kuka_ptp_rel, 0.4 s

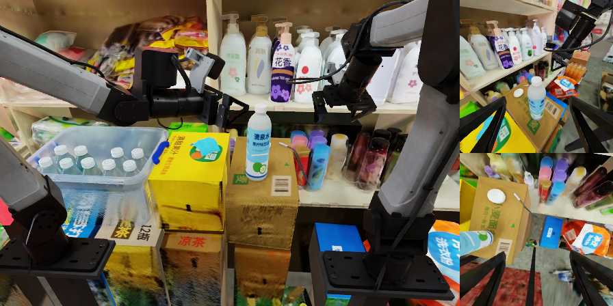R joints 1 88 71 -49 -4 -8, 360 -291 374, 40 7 -92, 18 -98 0, 97. L joints -52 75 38 26 -1 0, 266 -16 452, 63 -75 -20, -77 -64 1, 97. Camera -319 -54 683, 84 5 -54, 6 -100 0

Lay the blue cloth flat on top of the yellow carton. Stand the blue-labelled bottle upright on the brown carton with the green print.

END
